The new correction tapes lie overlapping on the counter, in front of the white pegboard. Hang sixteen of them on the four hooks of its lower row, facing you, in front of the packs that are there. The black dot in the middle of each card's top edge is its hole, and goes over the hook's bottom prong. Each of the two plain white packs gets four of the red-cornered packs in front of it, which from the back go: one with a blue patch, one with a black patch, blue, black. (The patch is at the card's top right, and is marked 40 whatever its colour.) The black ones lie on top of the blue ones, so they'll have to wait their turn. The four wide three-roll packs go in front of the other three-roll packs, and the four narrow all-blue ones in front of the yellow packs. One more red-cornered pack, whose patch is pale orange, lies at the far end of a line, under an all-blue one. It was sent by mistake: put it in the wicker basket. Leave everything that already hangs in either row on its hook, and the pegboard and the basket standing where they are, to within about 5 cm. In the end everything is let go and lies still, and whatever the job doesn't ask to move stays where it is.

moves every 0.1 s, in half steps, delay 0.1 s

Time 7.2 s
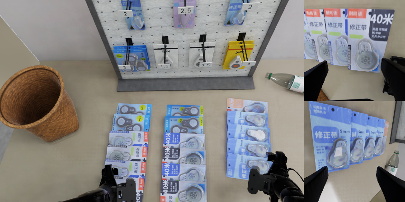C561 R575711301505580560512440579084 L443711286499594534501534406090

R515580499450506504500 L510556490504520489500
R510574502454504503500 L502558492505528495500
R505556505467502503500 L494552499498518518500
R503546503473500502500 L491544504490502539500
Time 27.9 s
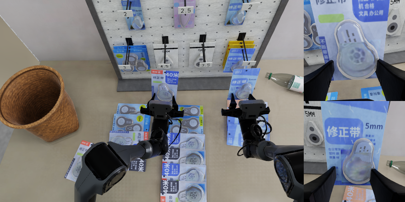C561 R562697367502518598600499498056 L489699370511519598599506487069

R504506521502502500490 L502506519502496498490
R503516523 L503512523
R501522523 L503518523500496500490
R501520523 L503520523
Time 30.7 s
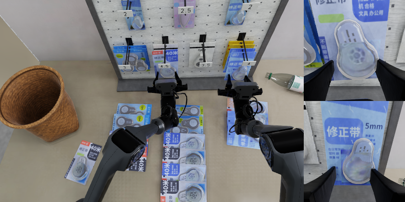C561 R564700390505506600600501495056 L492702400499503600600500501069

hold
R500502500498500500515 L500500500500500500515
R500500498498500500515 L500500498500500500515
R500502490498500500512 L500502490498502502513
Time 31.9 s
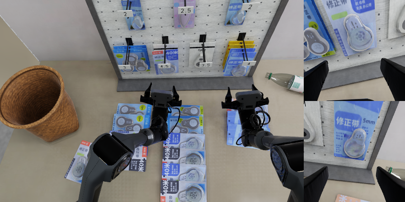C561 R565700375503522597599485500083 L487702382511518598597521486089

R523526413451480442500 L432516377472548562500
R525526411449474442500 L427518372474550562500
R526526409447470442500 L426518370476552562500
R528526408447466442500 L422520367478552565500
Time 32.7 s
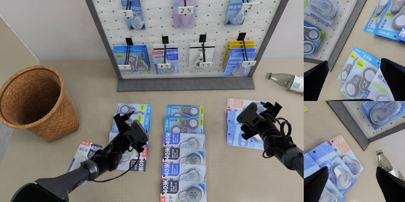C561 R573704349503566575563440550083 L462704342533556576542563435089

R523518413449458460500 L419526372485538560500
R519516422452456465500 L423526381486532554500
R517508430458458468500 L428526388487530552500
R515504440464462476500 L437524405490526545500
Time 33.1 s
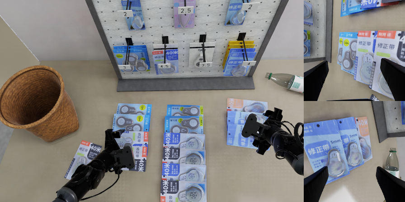C561 R577707336504583556535446577083 L449704323528569567506568427089

R513502448467466481500 L444524416491524541500
R508500465478480489500 L465522445492516527500
R500498480489490496500 L480518467493508515500
R499498487 L492514482495502505500
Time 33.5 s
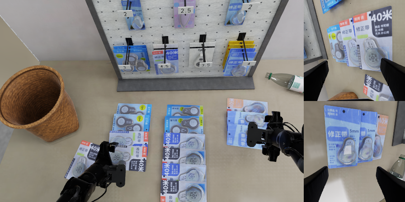C561 R580708329505590544515456588083 L442705313522575562484566426089

R498498491 L495514487
R498498491 L494514489
R497498493 L494514489
R497500493 L496510491
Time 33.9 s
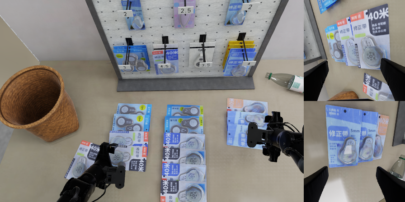C561 R580707329505590544514456589083 L441706312521576562482565426089

R499500494 L499506494
L501504496
hold
hold
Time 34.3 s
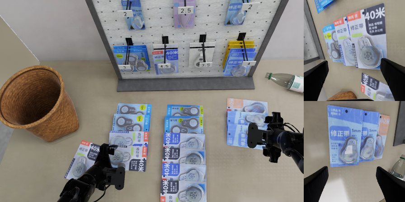C561 R580707328505590543514457589083 L441707311521577561482564425089

hold
hold
R503520505494502501500 L490520508487494505500
R508540510487504501500 L480538518476488509500
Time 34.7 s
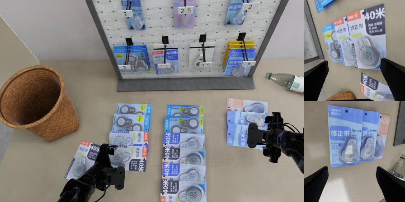C561 R580707328505590543515457589083 L441707311520577560483563424089

R513566515479504504500 L469560530463482512500
R516582520474506505500 L465574540454480515500
R514582521475504503500 L474574537456484513500
R508576518477502503500 L483570533463490510500
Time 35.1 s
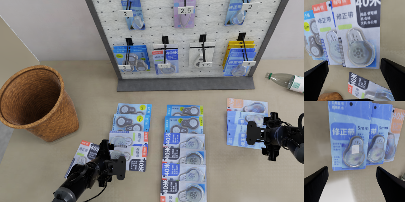C561 R582717330504595532517468593083 L436718314510590543488544411089

R503562513483502503500 L493556525472496508500
R502550509485500501500 L498544520478498506500
R501536506490500500500 L499528516487500503500
R501526506494500501500 L499520512491500502500
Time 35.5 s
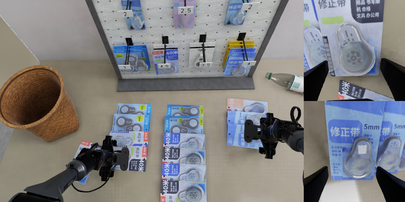C561 R582726332503597523518477596083 L435727316504596527490527404089

R501516504 L500512508
R500510502 L500506508
R500508502 L500502508
R500508500 L500500508
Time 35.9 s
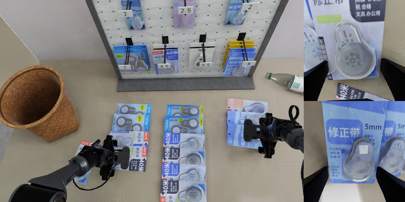C561 R582728332503598522519478596083 L434729317504597524490524403089

R500508500 L500500508
R500506500 L500500508
L501500506
hold
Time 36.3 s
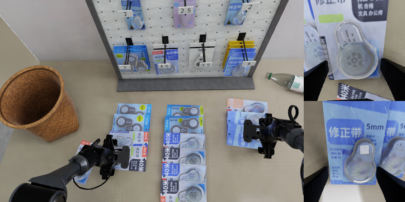C561 R582729332503598521519479596083 L434729317504597524490524403089

hold
hold
hold
R500500502500500500460 L500502500500500500460
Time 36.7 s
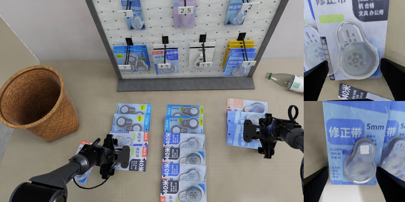C561 R582729332503598521519479596083 L434729318504597524489524404089

R500500502500500500460 L500502500500500500460
R500500502500500500460 L500502500500500500460
R500502500500500500460 L500502500500500500460
R500492500502500500460 L500494500504500501460
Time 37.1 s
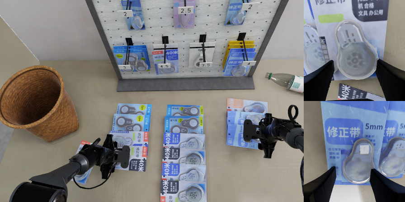C561 R582729332503598521519479596056 L434729318504597524490524403069

R500484500504500499460 L502486500506500499460
R500466500511500498490 L500466502515500497490
R500448500515500497490 L500448500524502495490
R492442507524512501490 L517438508528492485490
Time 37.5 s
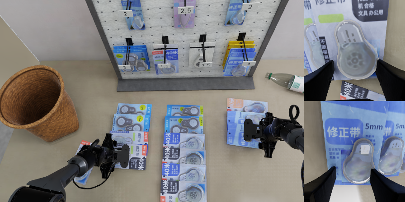C561 R582727333503597523519476595056 L434726319504596529491529405069

R485446511531524507490 L535436518528482475490
R477452520540538515490 L558436535527468461490
R469454528544546522490 L576434547527462451490
R463456537551552531490 L592436567531460443490
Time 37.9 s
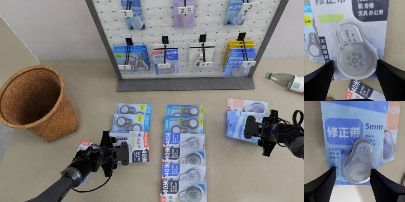C561 R581719335504592539532462587056 L440718322513590542505542409069

R460458543554554536490 L599436581533460442490
R457462546554554542490 L605448590533460440490
R457462548555552547490 L607462594532458437490
R456466552556550555490 L608472597530452435490
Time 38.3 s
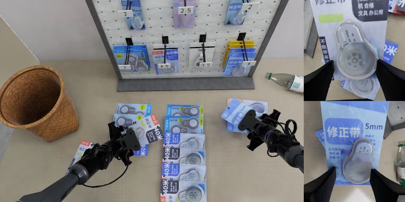C561 R575714342503579561562450561056 L456711334527576559537549421069

R456470554557546559490 L606476596529448431490
R454478553554540563490 L602478596531444431490
R456480552554536563490 L596478594533440433490
R460476551552532562490 L587476590536440436490
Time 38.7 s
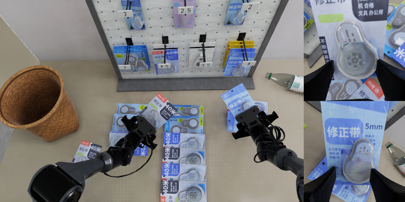C561 R568710351501558582588461527056 L473711349530556577572539443069

R465472550550530562490 L578472584538440439490
R474466546547524555490 L562466575536448444490
R480458545544520550490 L551460566536454448490
R493444543538512533490 L528446551529468461490
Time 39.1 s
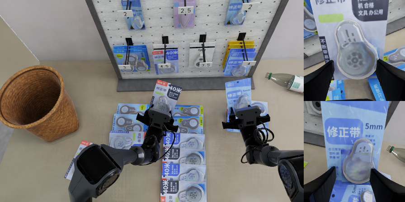C561 R562708359500536593599487505056 L486710363516534593595521476069

R503434542533508519490 L512434537522480472490
R508440530523506509490 L503436523516490481490
R509450522518504504490 L501444516513496486490
R510466512512504503490 L500454510510498490490
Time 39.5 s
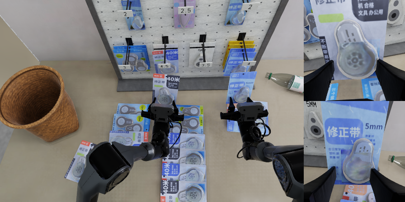C561 R561701365501523597600498500056 L489705368509524597599510488069

R509474506508504502490 L501460506510498492490
R505476503508502502490 L501464504510500494490
R505478503508502502490 L501466504510500494490
R505478503508502502490 L501468504508500493490
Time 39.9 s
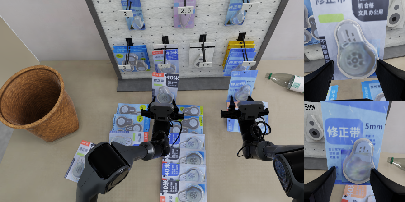C561 R562700366501522598600498499056 L489704369509523597599509489069

R505478503508502502490 L502468502510500494490
R503480503506502501490 L503472503507500495490
R502484502 L503482503
R502490502 L502492500
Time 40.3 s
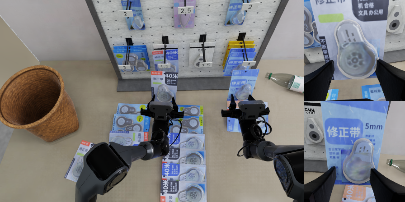C561 R562698366502519598600499498056 L489700370509520598599507489069

hold
hold
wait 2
R500502508 L502502509
R501504516 L503504517502498500490
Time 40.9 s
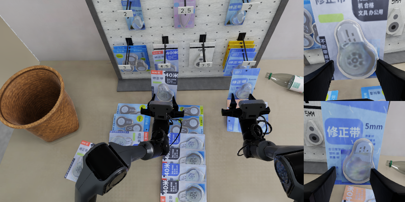C561 R563697367502518598600499498056 L489699370509519598599507489069

R501508523502500500490 L506506522502496498490
R501516523 L505514526
R501522523498502500490 L503520525500496500490
R499522522 L501522525
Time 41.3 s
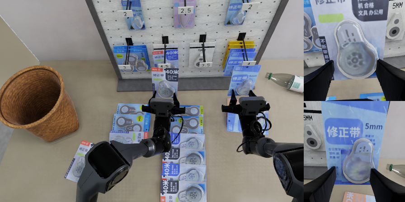C561 R563696370503516599600500497056 L490698373508516598599505491069

R499522522 L501524523498496502490
R500524520 L501524523
R500526520 L503524523500496502490
R502528521498500500490 L501528523
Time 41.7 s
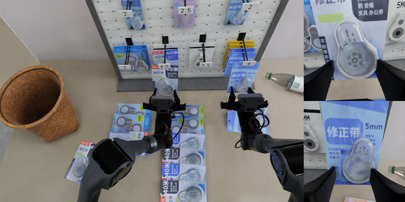C561 R563697374503514599600500497056 L491699377507515599600504493069

R501526525 L505524526500496500490
R500520529500500500490 L504518528500496498490
R498514536504500501490 L505514534503496497490
R497516540504500501490 L504514538503494495490
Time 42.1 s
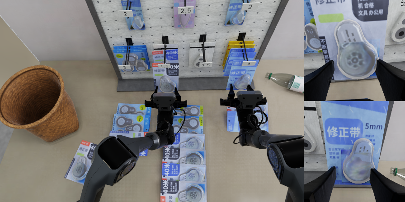C561 R563698379504513599600500496056 L492701381505514599600502494069

R498514536504500501490 L505516544503494497490
R500510531 L504514546505494497490
R500508518 L502514547504494499490
R498512508 L499516545503494503490
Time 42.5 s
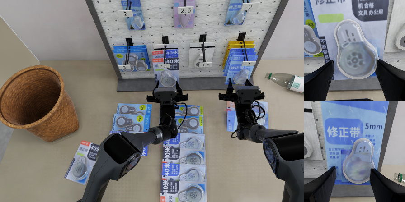C561 R563698385505509599600501495056 L493701388503509600600498497069

R498514502 L498514536503496505490
R498516500 L498512528503496507490
R498516502 L499512516
R498516502 L498512508
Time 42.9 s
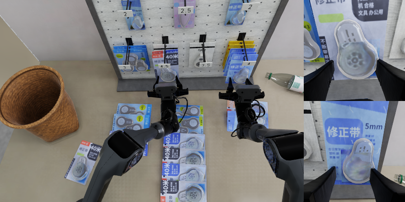C561 R564698385505509599600501495056 L493701394500506600600499500069

R498514500 L497512503
R498512500 L498512502
R498508500 L498512502
R498506500 L498512502
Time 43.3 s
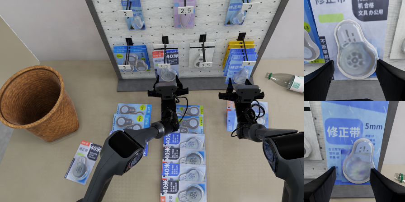C561 R564699385505510599600501495056 L493701395500506600600499500069

L498512502
L498510502
L498506502
hold
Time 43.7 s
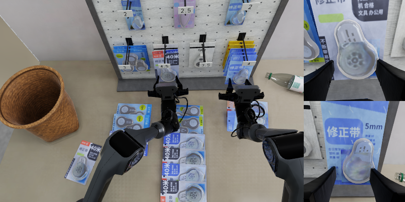C561 R563699385504511599600501496056 L493702395500506600600501500069

hold
hold
R500502498502500500515 L500502498498500500515
R498502498500500500515 L500500498498500500515
R498500489500500500512 L500500490498502500512
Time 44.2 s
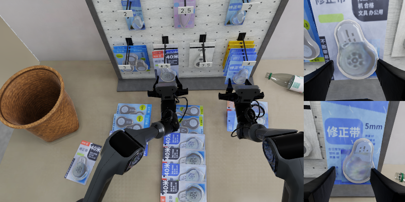C561 R563700385504511599600501496063 L493702395500507600600501500075

R498498481498500498500 L502500482496504501500
R497500456494500499500 L499500457492506507500
R495494438492498498500 L499500438490508510500
R500494433484496486513 L492502421483518521508
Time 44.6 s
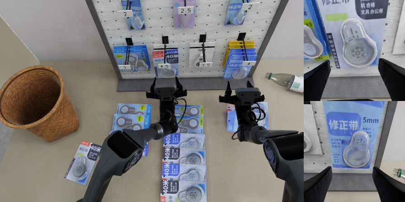C561 R564701381504514599600500496070 L491702392500509600600503500082

R506498434477494475513 L484506415479526532508
R511506441468488460507 L468510411474536544500
R516514442460484450500 L458512409473544551500
R526518446455480443500 L446516407473550558500
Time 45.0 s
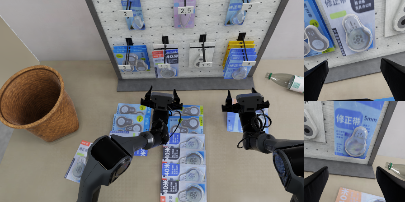C561 R565701372503526596599487501082 L487702378511521597597519485089

R530520445451476440500 L439518405472552562500
R530520447450472438500 L435520402474552564500
R532520446448468438500 L433520402474554564500
R531518449449462440500 L428522399476552564500
